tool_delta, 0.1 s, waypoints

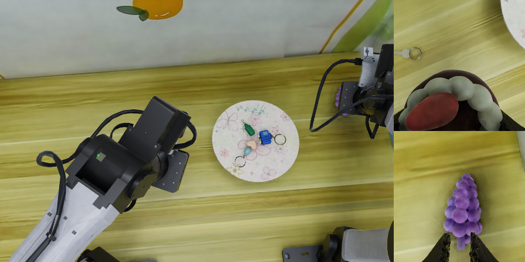R 348 763 379, 6 87 48, 99 0 -12, 19. L -61 660 198, 13 94 33, 94 -1 -33, 53. Camera 834, 0 93 36, 100 0 0

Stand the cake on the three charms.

R500500500501500500499 L525546494502501498494
